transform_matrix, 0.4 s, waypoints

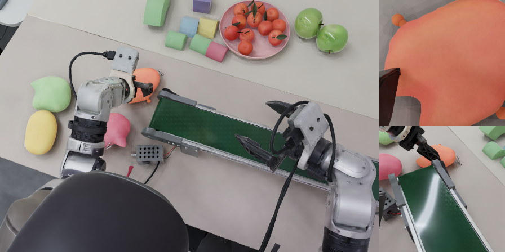R 301 -96 216, 30 90 -33, 93 -35 -9, 84. L 377 199 44, 58 3 -81, 8 -100 3, 73. Camera 73 -52 733, 33 12 -94, 34 -94 0
right matrix: 0.198 0.932 0.304 0.301 0.275 -0.350 0.895 -0.096 0.941 -0.094 -0.326 0.216; gripper: 0.084
left matrix: 0.808 0.084 0.583 0.377 0.084 -0.996 0.027 0.199 0.583 0.027 -0.812 0.044; gripper: 0.073

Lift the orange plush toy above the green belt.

right matrix: 0.198 0.932 0.304 0.301 0.275 -0.350 0.896 -0.096 0.941 -0.093 -0.325 0.216
left matrix: 0.768 0.349 0.537 0.375 0.290 -0.937 0.194 0.207 0.571 0.007 -0.821 0.040; gripper: 0.072
